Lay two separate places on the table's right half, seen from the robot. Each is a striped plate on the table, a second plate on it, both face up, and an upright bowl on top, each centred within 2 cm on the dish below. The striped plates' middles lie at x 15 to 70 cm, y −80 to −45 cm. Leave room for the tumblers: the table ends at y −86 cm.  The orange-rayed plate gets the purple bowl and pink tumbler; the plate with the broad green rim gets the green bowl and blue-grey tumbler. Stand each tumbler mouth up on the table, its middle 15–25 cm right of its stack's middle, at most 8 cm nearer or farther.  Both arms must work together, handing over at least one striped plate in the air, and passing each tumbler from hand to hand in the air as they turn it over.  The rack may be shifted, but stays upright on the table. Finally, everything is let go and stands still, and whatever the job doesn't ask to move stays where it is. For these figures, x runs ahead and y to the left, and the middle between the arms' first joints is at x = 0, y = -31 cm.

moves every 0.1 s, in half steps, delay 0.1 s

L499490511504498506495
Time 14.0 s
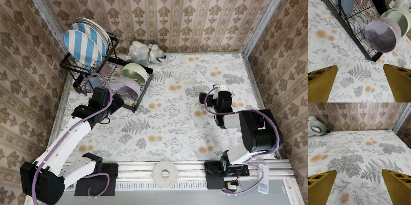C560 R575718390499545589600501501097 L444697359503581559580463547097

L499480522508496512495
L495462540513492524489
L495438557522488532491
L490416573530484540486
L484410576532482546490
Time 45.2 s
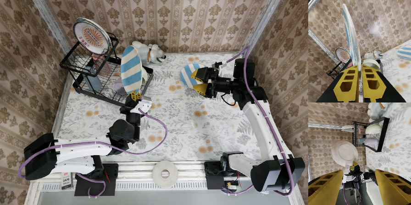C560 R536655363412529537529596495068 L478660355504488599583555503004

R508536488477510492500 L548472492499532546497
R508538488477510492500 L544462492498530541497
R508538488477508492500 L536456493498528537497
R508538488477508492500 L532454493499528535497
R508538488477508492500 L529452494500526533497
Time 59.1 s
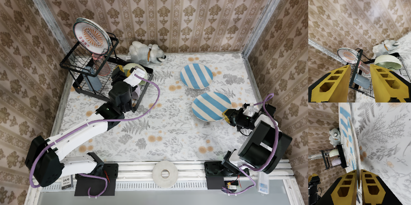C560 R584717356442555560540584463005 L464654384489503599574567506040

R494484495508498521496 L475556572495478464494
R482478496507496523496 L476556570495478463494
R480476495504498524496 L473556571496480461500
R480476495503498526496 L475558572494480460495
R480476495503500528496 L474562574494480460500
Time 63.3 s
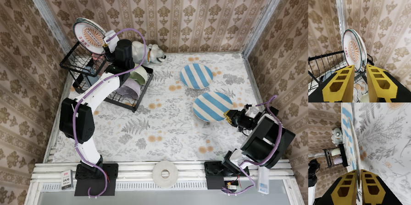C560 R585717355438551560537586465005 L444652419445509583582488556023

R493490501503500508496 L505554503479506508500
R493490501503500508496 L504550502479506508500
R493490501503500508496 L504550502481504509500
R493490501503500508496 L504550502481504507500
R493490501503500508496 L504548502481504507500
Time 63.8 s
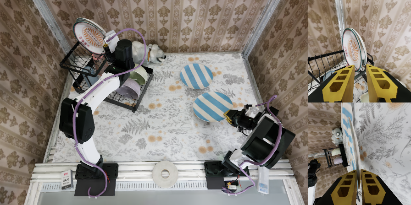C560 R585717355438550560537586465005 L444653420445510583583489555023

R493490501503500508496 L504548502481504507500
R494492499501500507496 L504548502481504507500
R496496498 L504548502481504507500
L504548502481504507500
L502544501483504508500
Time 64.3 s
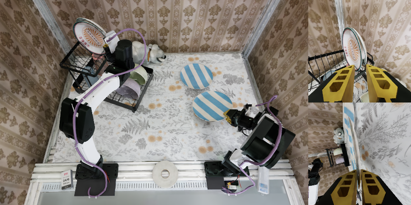C560 R584716355437548561534588466005 L444654420446511583583490555023

L501534498487502505500
L501522498492502503500
L500510500
L500508500
L498506499
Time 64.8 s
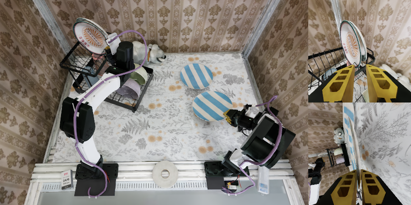C560 R584715355436548561533588466005 L445658420447515584584495554023

L499506497
L499506497
R495522502505500503496 L492508507496492503500
R490542502509500509496 L487510518495486502500
R487562500511502510496 L476508533494478504500
R487572499510502507496 L465496541496472503500
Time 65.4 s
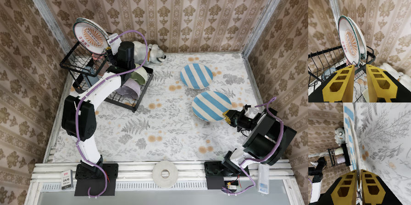C560 R583720355434544561529590467005 L445662424445518582583498556023

R494562499509502500496 L456488537501476503500
R500550504509502495496 L455488530503482504500
R503542504508502493496 L459490523503488504500
R500540500503500493496 L465486523504490502500
R498534495 L479478517504494502500
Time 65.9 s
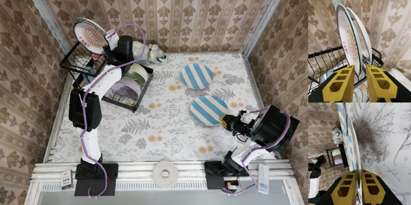C560 R582729355434542562527591468005 L438664430438518576577500563023

R497528492497500492496 L491476509
R500530487493502490514 L499476502504498502477
R499532484490502489513 L502480501504500502477
R498536481488502488510 L496468498505496503493
R499538479484502486500 L490458493510492502495
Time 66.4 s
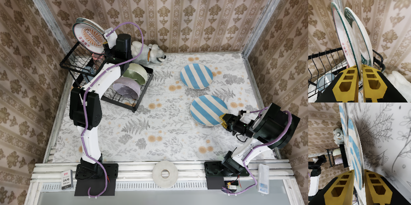C560 R583730356434540564527592471017 L437664432438518576577499563006

R506538468483500485500 L485428489516490503495
R515538458479500484500 L481398484522486504495
R516536457479498484500 L480388482524486505495
R519534449475494482500 L484362482529488509495
R519532440474492481500 L489340482531488514495
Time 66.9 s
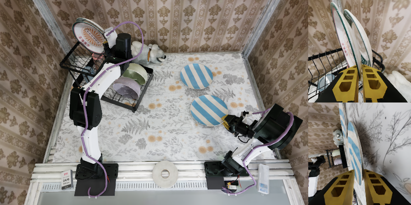C560 R586730354436542565529591470017 L437663433438518577578501563006

R511534443473492483506 L487346481531488510495
R494534451475490488506 L487356481533488504495
R487506452474490490500 L503348466535488505495
R493476453474492490500 L522334453533492509495
R495480458475492488505 L515338454535492505495
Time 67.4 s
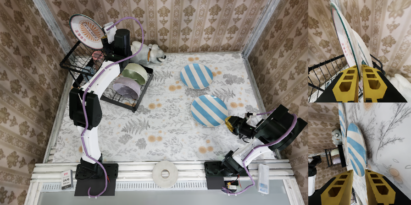C560 R590728351437544564532590469023 L436656433436514576577509563006

R492498461476492489505 L513344458539494501495
R482524458472492494500 L500358462540494494495
R480504458472492494500 L506362439532496497495
R485506462476492491500 L504364440533496496495
R489508466476492489500 L503366442533496496495
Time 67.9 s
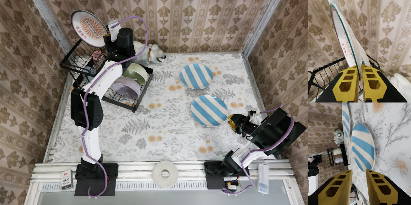C560 R590721350437545563532589469027 L441652431436510577577514562006

R487492465476492489500 L509366423528496497495
R487500465476492489500 L501372428529494496495
R487482467479492488500 L507372413523496498495
R485498466478492490510 L500376425524494496495
R473486468477490492510 L501396408516494499495
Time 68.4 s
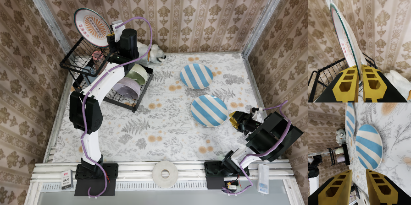C560 R590714350437545563533589469030 L446647426439509579579516559006

R460474472477488492505 L505412394508496502495
R454458476477486492500 L513426378500496504495
R458472476477488493500 L507422395505496503495
R456474477475490497511 L504426396506494501495
R450474479474490499511 L501434394502494501495
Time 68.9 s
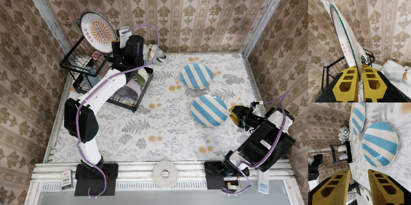C560 R586703351435546561537589473039 L454647414443513581581526552006

R444460483478488496506 L503444384498492504495
R457472484478492494500 L494438398504490502495
R458472485479494497510 L495442396503492504495
R455472488478494496510 L494448395500492504495
R449460492480492495505 L496452386497492507495
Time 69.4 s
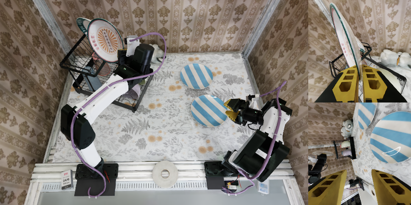C560 R577692352430546555537589474054 L461650402447520583582536544006

R460472490483496494500 L489444400504490506495
R461474493483498494507 L486432407507492508495
R458476496481498493507 L482426415510494511495
R448464502485494491500 L486422412511498514495
R468478503488498488500 L478412428517496510495
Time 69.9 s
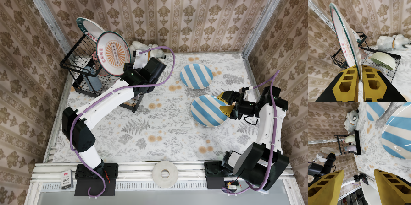C560 R566680353424544548536590475063 L468657388451530582582550530006

R470482508491502487500 L478408439521500512495
R466484515492502485500 L473410448522504515495
R453472520497498483500 L477418450520508518495
R475482521499504479500 L477420463522504515495
R476486528500508480505 L491424472525506514495
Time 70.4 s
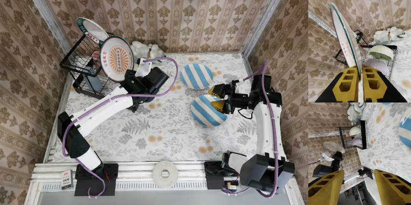C560 R554670353418542538535591476063 L471658380457532585579559518006

R470488532499508479505 L494428475524510515495
R454478536503504479500 L494432471523514517495
R475488539505510480500 L491420476525508507495
R476492546505512480500 L495416478523512507495
R468494554502512481500 L500420476523516508495
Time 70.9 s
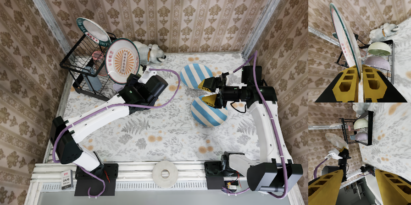C560 R544662354415541532536591479068 L474660376465529589571570505006

R467492551505510480500 L498428475521514507495
R474492552507514481500 L506430472519520511495
R483496551507516481500 L513430473517524510495
R493504548507518481500 L514434469516530514495
R506512545508520482500 L519434469514532513495
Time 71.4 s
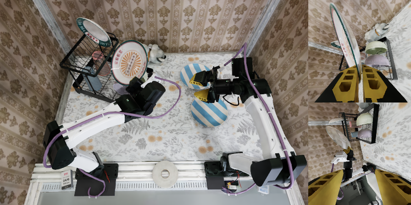C560 R534656357413543526538590480068 L479663372480530593556581486006

R514518542508520482500 L521434470514534513495
R515520540510520483500 L524434472514536513495
R514518537510518483500 L527434471512536512495
R514520537510518483500 L527434471513536510495
R514520537510518483500 L529434471512536508495
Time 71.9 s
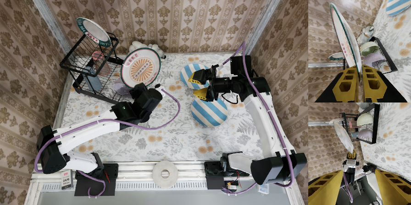C560 R534656357413543526538590479068 L485667366499537593531589466006

R514520537510518483500 L526438472511538510495
R514520537510518483500 L528436473511538510495
R514520535508518482500 L527440471510538511495
R514520535508518482500 L527442471508538511495
R513520533508518484500 L523440473509534509495
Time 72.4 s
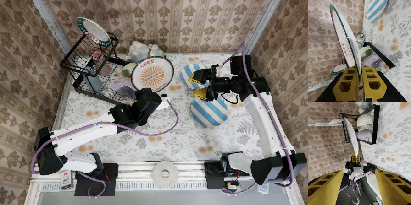C560 R534656358414543527538590479068 L491671362514545588506589454006

R513518533508516484500 L518434480512528503495
R512518530508516484500 L517424483514522498495
R512520530508516484500 L517416488515518492495
R512518530508516484500 L519410491517516488495
R514518531507516485500 L520406494518516484495
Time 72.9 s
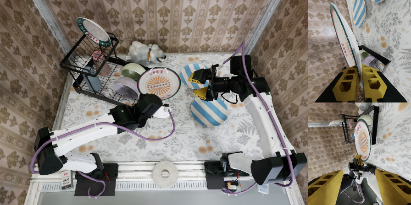C560 R534656358414544528539590479068 L493677357521556580482583447006

R514518531507516485500 L523400498519514482495
R514518531507516485500 L525400498519514482495
R514518531507514485500 L523396502521510479495
R515518529507514485500 L521396507523504475495
R515518529509514486500 L518398508523500473495
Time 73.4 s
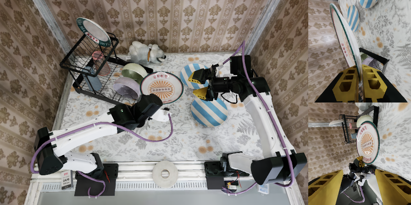C560 R534656358414544528539590479068 L495678355525561575471579446006

R513518528509514485500 L517398510524498472495
R513518528509514485500 L516398512524498472495
R513518528509514485500 L516396512525498470495
R513518528509514485500 L516396514525498470495
R513518528509514486500 L516396514525498470495
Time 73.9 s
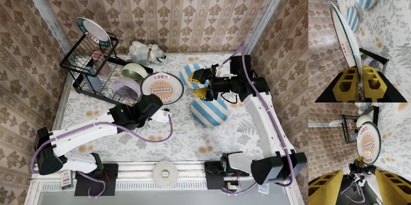C560 R534656358415544528539590479068 L495678354525561575470579446006

R514518526507514485500 L516396514525498470495
R512518521504512486500 L516396514525496470495
R512518517501512487500 L516396514525496470495
R512518517502512490500 L516396514523496469495
R512516517502510490500 L516396514523496469495
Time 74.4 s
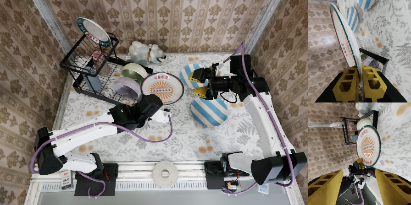C560 R534656360416545531540589481068 L495678354525561575469579447006

R510516516502510490500 L516396514525496470495
R511518514501510489500 L516396514525496470495
R511518514501510489500 L516396514525496470495
R511518514501510489500 L516396514525496470495
R511518514501510489500 L516396514525496470495
R511518514501510489500 L514402513523496469495
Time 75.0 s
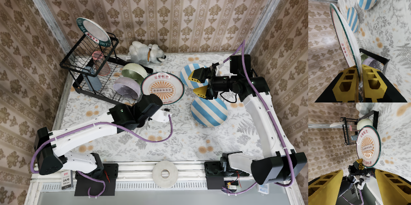C560 R535656360416545531541589481068 L496676354527560576470580448006

R509516513500510491500 L508416515522494473495
R508514511501508494500 L505436513517494477495
R506510507500506496500 L508454512513496482495
R505508504 L508462511512496484495
R503508504 L508462511512496484495
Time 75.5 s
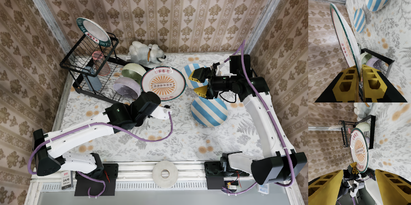C560 R536657361419547534543588480068 L496670355529555578474583451006

R502506501 L508462511512496484495
R502506501 L508462511512498484495
R502506501 L508462511510498483495
R502506501 L509466509509498485495
R502506501 L507468508509498486495
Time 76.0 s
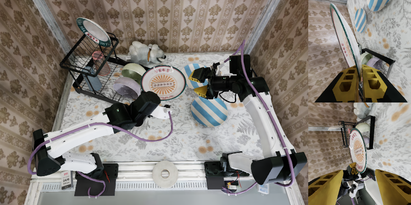C560 R536657361419548534543588480068 L496669355529554579475584452006

R502506501 L507470508509498486495
R502506501 L507470508509498486495
R502504501 L507470508509498486495
L507470508509498486495
L507470508509498486495
L507472508508498488495
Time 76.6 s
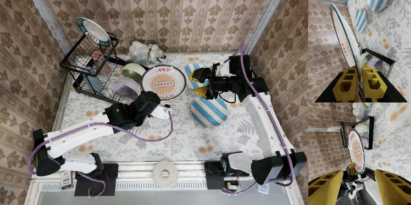C560 R536658362420548535544588479068 L496669355530553579476585452006

L506478507507498490495
L505486504503498493495
L504492502
L502496501
L502496501
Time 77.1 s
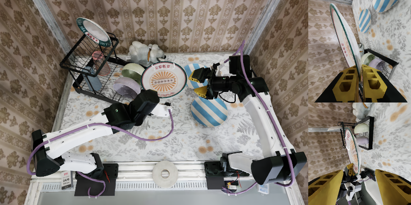C560 R536658362420548535544588479068 L497666356531550581480587455006

R480506500501500494500 L504496502
R461512504501498487500 L504496502
R447522510501500487493 L502496501
R448530527501504489493 L502496501
R458536538499508493489 L504496502
R465540543498508495493 L502496501
